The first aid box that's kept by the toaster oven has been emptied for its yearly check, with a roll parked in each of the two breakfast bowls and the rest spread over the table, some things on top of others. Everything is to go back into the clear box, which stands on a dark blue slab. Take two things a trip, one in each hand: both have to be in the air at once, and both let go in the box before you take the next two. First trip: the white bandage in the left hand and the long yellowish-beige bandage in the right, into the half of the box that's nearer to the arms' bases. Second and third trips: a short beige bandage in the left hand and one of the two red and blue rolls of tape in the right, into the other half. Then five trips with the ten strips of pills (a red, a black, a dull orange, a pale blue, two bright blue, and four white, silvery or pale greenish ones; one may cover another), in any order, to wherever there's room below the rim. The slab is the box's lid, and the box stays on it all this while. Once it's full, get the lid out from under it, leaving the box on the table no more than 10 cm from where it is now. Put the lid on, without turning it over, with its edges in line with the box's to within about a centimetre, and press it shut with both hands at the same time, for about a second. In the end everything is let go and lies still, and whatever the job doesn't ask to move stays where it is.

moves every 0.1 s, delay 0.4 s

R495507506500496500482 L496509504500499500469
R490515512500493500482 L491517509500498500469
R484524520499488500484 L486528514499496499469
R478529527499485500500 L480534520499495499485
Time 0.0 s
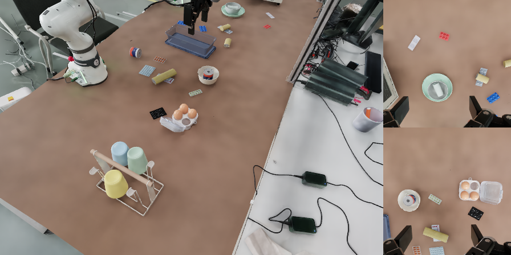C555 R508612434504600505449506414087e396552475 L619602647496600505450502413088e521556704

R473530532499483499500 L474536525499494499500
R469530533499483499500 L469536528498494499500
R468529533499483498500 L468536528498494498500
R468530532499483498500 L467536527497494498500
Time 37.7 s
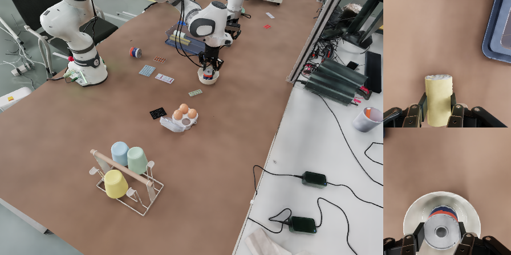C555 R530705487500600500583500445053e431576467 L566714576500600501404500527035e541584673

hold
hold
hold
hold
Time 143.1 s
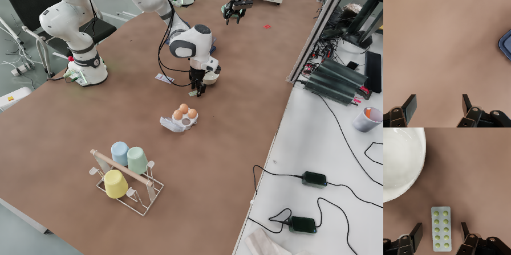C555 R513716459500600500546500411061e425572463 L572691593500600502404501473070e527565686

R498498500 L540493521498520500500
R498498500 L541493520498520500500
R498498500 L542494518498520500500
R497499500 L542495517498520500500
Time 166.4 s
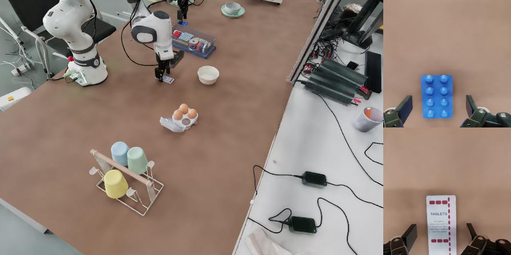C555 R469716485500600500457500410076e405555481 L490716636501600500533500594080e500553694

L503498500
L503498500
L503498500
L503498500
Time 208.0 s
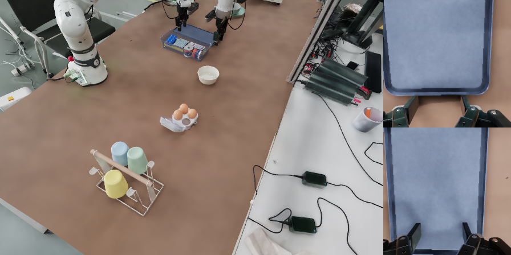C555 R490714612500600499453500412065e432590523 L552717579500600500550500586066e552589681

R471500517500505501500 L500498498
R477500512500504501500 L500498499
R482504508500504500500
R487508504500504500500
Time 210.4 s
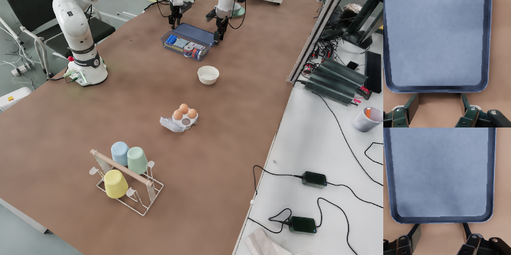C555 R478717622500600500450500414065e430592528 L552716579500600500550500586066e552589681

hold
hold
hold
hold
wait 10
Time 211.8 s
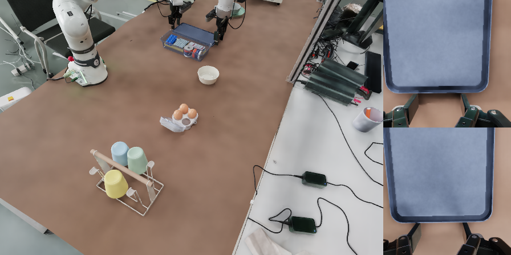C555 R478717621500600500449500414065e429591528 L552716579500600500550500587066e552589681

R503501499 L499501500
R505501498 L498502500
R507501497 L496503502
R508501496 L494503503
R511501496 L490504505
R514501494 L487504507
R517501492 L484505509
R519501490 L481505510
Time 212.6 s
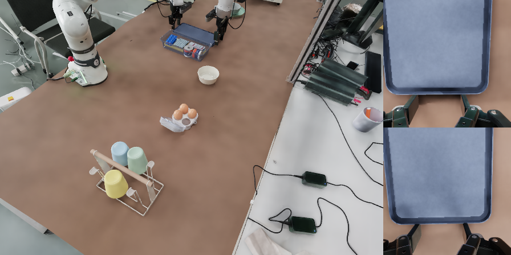C555 R479717621500600500449500414065e429591528 L552716579500600500550500587066e552589681

R521501489 L479506512
R523501488 L476506514
R525501487 L474507516
R528501485 L471508518
R528501485 L472508519
R528501485 L472508519
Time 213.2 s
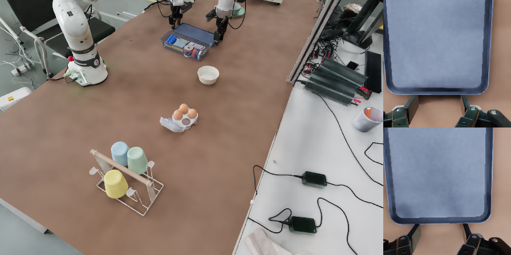C555 R479717621500600500449500414065e430591528 L552716578500600500550500587066e552589681

R528501485 L472508519
R529501485 L472509519
R529501485 L472509519
R529501485 L472509519
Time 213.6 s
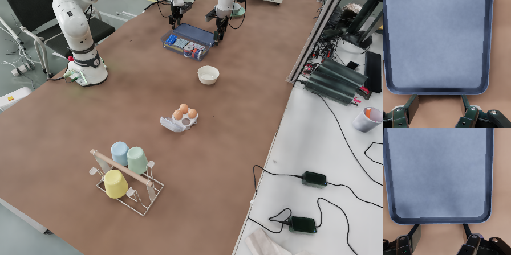C555 R479717621499600500448500414065e430591528 L552716578500600499550501586066e552589681

R529501485 L472509519
R529501485 L472509519
R529501485 L472509519
R529492485 L472502519
R529483486 L472496519
R528473486 L472485519
R528464485 L472477520
R527458485 L472471521
R526456485 L471469522503499502500
R524456483 L469470520503499503500
R522458480 L468472517503499503500
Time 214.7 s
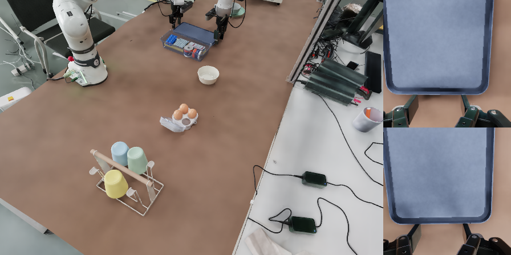C555 R480713621499600501448500415065e429589527 L552712577502600498551501586066e551586683

R519463471 L464480508503499503500
R516468463 L462487500503499503500
R513476455498498499500 L459498492503499503500
R512482448498497498500 L459506486504498503500
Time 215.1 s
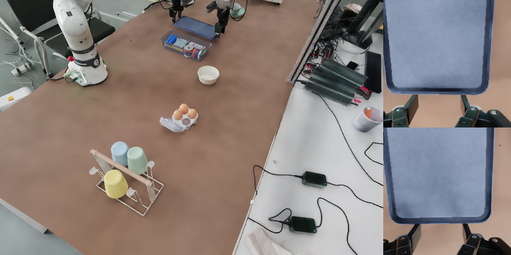C555 R480703621499600501448500415065e427585525 L552702578502600497551501586066e549581686

R512488445498497498500 L458512482505498503500
R512491443499498498500 L457517480505498504500
R511493442499498498500 L457521478505498505500
R512494441499498497500 L457523477505498506500
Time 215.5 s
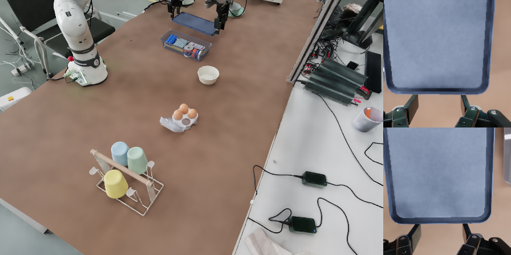C555 R477695617498600501448500415065e424578521 L550694574503600496551502586066e546579686

R512494441498498497500 L457524477505498506500
R512493442498498497500 L457523477505499506500
R513492443499498497500 L457521477505499505500
R513491444499498496500 L457520477505499505500
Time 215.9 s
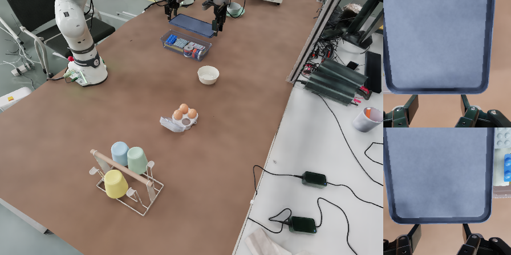C555 R472695606497600501449499414065e420571514 L546693564505600496550501587066e544582678

R513491444499498496500 L457519477505499504500
R513490444499498496500 L457519477505499504500
R514490446499498497500 L458519479505499504500
R515489449499499497500 L459520481505499504500
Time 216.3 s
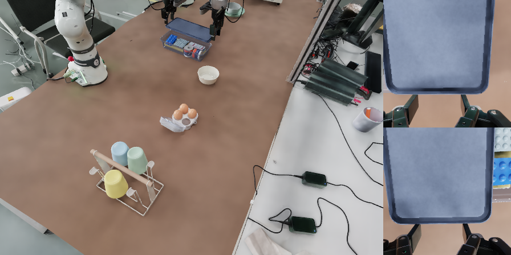C555 R468696595496600501450499413065e415565509 L542695554503600496549502587066e542588670

R518488455499499496500 L461520487505499504500
R520488461500499496500 L463520491506500504500
R522488465500499496500 L464519496506500504500
R523487468500499496500 L465518498506500503500
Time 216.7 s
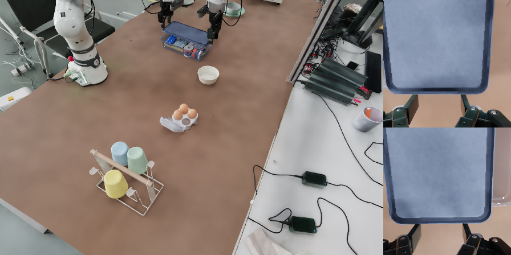C555 R464696586496600500451498413065e410561506 L538695546503600495548503588066e539593664

R524487471500499496500 L466518500506500503500
R526487475500500496500 L467518503506500503500
R526486476500500496500 L467518504505501503500
R526486476500500496500 L467518504505501503500
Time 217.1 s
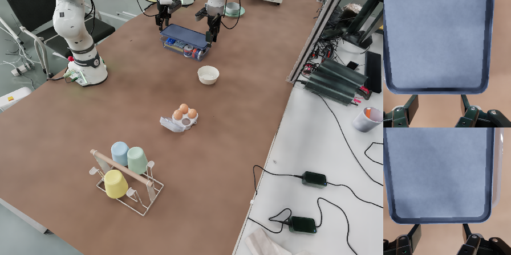C555 R461697579496600500451498413065e406558503 L536696540503600495547503588066e537597659

R526486476501500496500 L467518504505501503500
R527486477501500496500 L468517505506501503500
R528486479501500496500 L469517507506501503500
R528486482500500496500 L469517509506501503500
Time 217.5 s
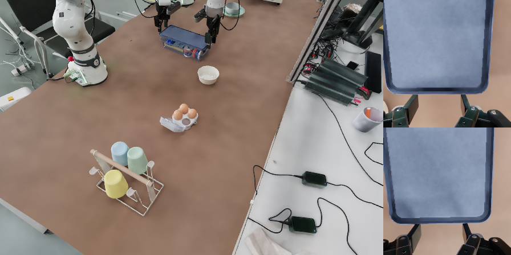C555 R460697576497600499452498412065e404557503 L535696537503600495547503588066e535599657

R529486484500500496500 L470517510506501503500
R529485485500500496500 L470517511505501503500
R530486485500500497500 L470517511505501503500
R530486485500500497500 L470517511505501503500
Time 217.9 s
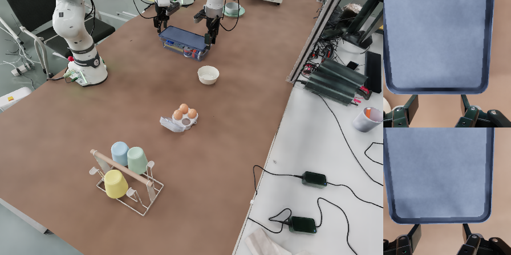C555 R459697574497600500452498412065e403556502 L534696535503600495546503589066e534601656

R530485485500500497500 L470517511505501503500
R530485485500500497500 L470517511505501503500
R530488485500501497500 L470521510505502503500
R530491484500501496500 L470524509505502503500
R530494484500501496500 L469528508505502503500
R530497484500502496500 L469530506505503503500
R531499484500502497500 L469531505505503503500
R532500484500502497500 L470531504504504503500
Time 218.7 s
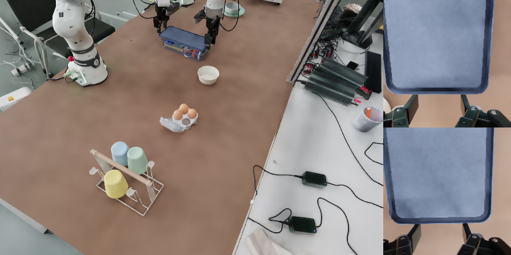C555 R459697574497600499452498412065e403556502 L534696535503600496546503589066e534601655

R533499484500502496500 L471527505504503503500
R534498485500502496500 L472522506504503502500
R529499488500502496500 L477517505504503502500
R524500491500502496500 L482513503504503502500
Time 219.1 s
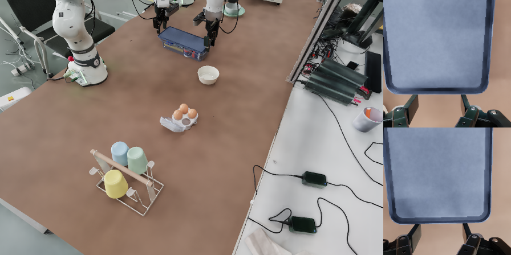C555 R458698574497600500452498412065e403556502 L533700535502600497546502589066e533603654

R519502494500502497500 L487510502504503502500
R514503496499501497500 L492507501504502502500
R509504499499501497500 L497504499503502502500
R505505503 L501501497503502502500
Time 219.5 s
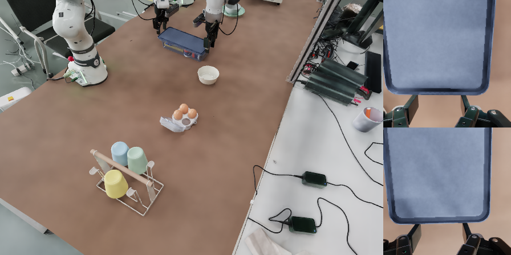C555 R458699573497600500452499412065e403556502 L533701534502600497547502588066e533605653

R502502506 L504502495502501502500
R498499510 L507503492
R498493512 L507500491
R500487512 L505498493
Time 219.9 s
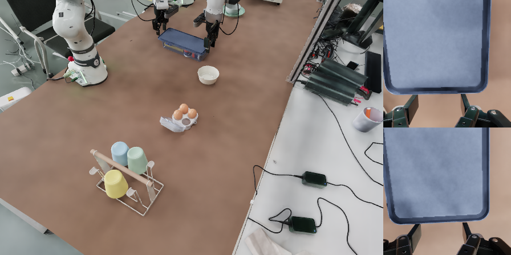C555 R458700572498600500450499413065e403556502 L534700534501600499548500588066e532606652

R506482508501498498500 L498495497
R511479505 L491494500
R517481501 L485497504
R520485497 L482499509
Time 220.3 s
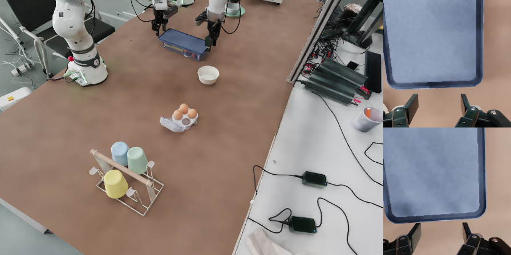C555 R457701572498600499449499414065e403556502 L535697533500600500549500587066e531607652

R517489499500497501500 L487502510
R517492500500497502500 L487503513501498498500
R517492502500497502500 L489502513500497498500
R517493503501497502500 L490502513500496498500
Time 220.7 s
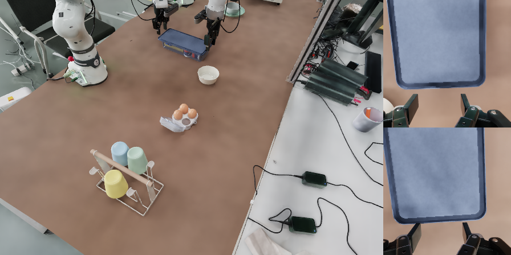C555 R460698571501600500449500414065e401555501 L532695533498600499550501586066e531606651

R515494505501497502500 L493502512499496498500
R514496506501497502500 L495503511499496498500
R513498507501497502500 L495505510499497498500
R513500508501497502500 L495507510499497498500
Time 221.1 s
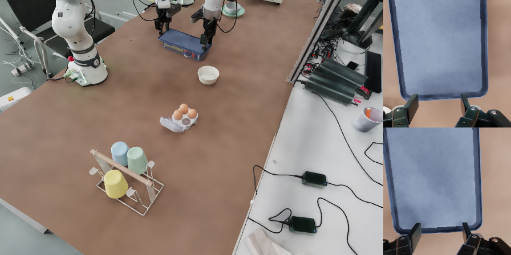C555 R464697568501600499449500414065e401555500 L528695534498600501552500586066e530605652

R513502508501497502500 L494508509499496498500
R513503508501497502500 L496507509499496498500
R512502510501496502500 L499505508499496498500
R511501511501496502500 L501503506499497498500
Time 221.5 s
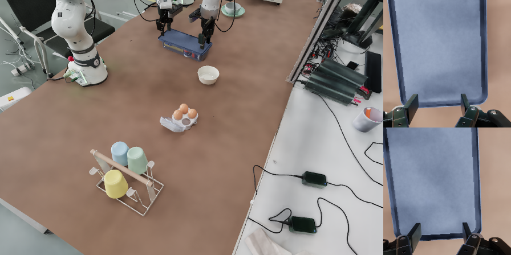C555 R466697566502600499449500414065e401555500 L525696536498600501552500586066e531603653

R511500512501496502500 L503502505498497498500
R510500512501497502500 L503502505498497498500
R510500512501497502500 L503502505498497498500
R509500511501497502500 L503502506499497498500
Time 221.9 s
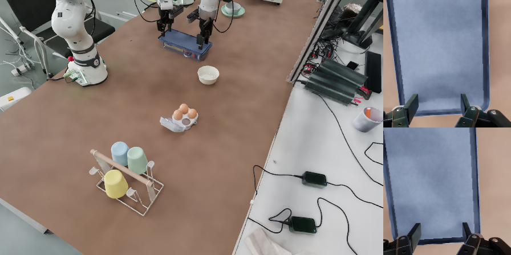C555 R467697565501600499448500414065e402555500 L523697537498600502551499586066e531603653

R508500510500497501500 L501502506
R506500508 L500502503
R504500505
R501499502 L501501499
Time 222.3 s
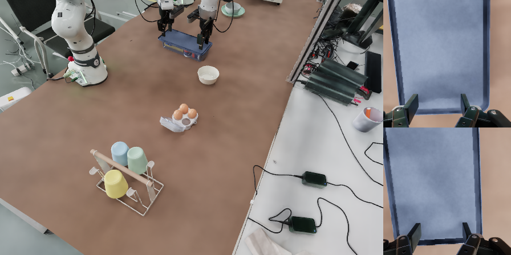C555 R468697566501600499449500414065e403556500 L524697537498600500550501587066e532602654

L503501498
R498498499 L503501497
R498498499 L503501497
R499498498 L502501498
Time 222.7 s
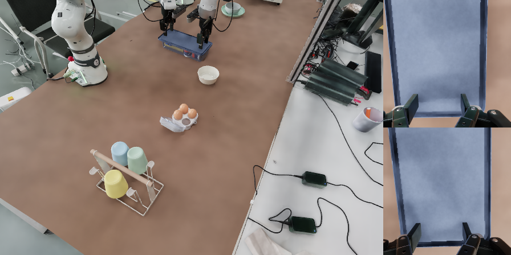C555 R470698568499600500451500413065e406557500 L523697539499600500548500588066e532600655

R499499498 L501501498
R499499497 L500501498
R499499498 L500500498
R499499498 L499500498
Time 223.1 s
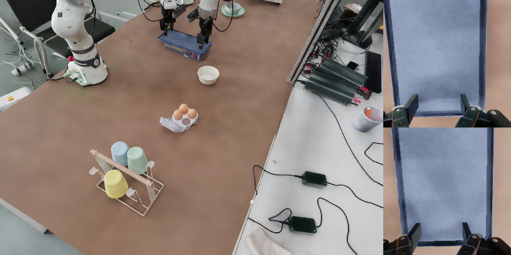C555 R470698569500600500452500412065e406557500 L524697539500600500549500587066e532600655

R499499498 L499500498
R499499498 L499500498
R499499498 L500500498
R499499498
R499499498
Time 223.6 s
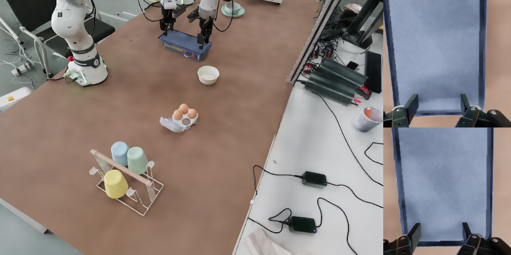C555 R470698569500600500451500413065e406557500 L524697538500600500549500587066e532600655

R499499498
R499499499
hold
hold
hold
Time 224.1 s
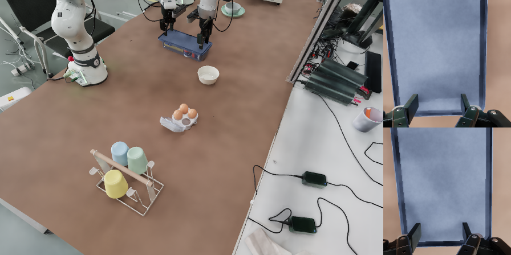C555 R470697568500600499451499413065e406557500 L524697538500600500549500587066e532600655

hold
hold
R499503498501499501500 L499505500
R497506496 L498508500501498500500
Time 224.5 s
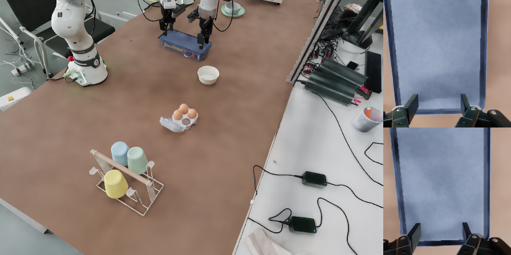C555 R469697568500600499451499413065e406557500 L524697538500600500549500587066e532600655

R498510497 L498511500
R498512499 L497513499
R500514502 L498514498
R502515503 L499514498
R503516504 L499516498
R504518504 L499519499
R503521504 L499522499
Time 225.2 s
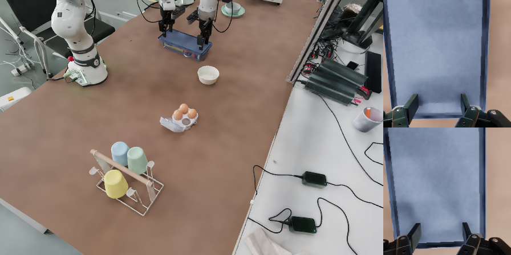C555 R468699566499600499451498413065e406557500 L524699538501600501548499588066e532601654

R502523504 L499524499
R501524503 L499525499
R501524503 L499525499
R500524503 L499525499
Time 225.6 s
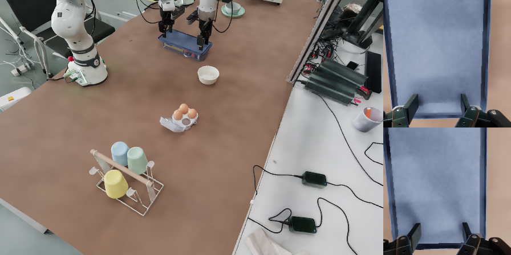C555 R468699566501600499452499412065e406557500 L524699538501600501547499588066e531601654

R499524503 L499525499
R499524502 L499525499
R499524502 L499525499
R499524502 L499525499
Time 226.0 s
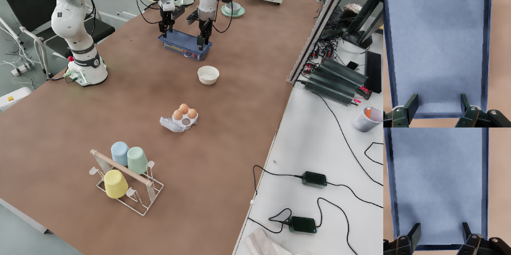C555 R469699567502600499452500412065e406557500 L524699538501600501548499588066e531601654

R499524502 L499525499
R499524502 L499525499
R499524502 L499525499
R499524502 L499525499
R499524502 L499525499
R499524502 L499525499
R499516502 L499518499
R499509502 L499510499
R499496502 L499498500
R499484502 L499485500
R497471500 L501473502
R495460500 L502462505
R491455496 L507456512
R486455492 L512454519
R480460487 L516457526
R476465482 L518462532502501503500
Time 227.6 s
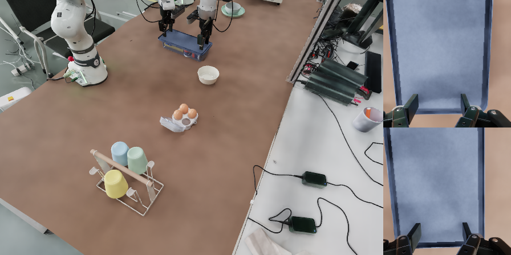C555 R469696566501600499451499413065e403556499 L524697537501600500547500588066e531600654

R474469480 L517467536502503504500
R473470479 L516470539502503504500
R476472482 L513474537502503503500
R479474485502498500500 L509477536502503503500
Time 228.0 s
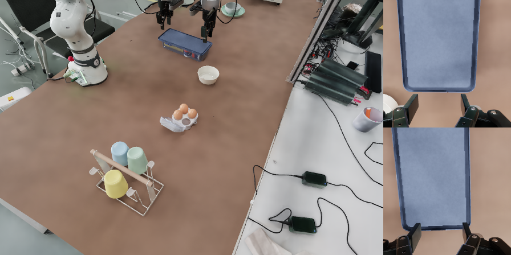C555 R466684563500600498451499413065e391552498 L529685537503600499545500589066e532596657

R486481493503498500500 L502484530503504502500
R491487499504498500500 L496490524503504502500
R494493505504498501500 L492495519503503502500
R496495508505498502500 L490497516502503503500
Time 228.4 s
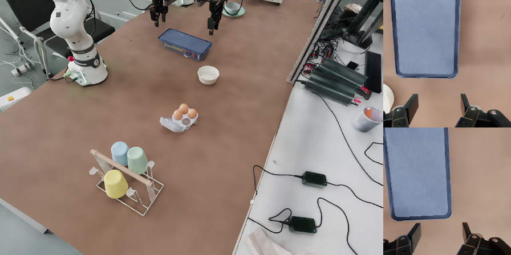C555 R459677557500600497451497413065e376549497 L537676543502600498545501590066e535590663

R497496510505498502500 L491498515502503503500
R497496510505498502500 L492497515502503503500
R498495509504498502500 L495496513501502502500
R499496507503499501500 L498496510
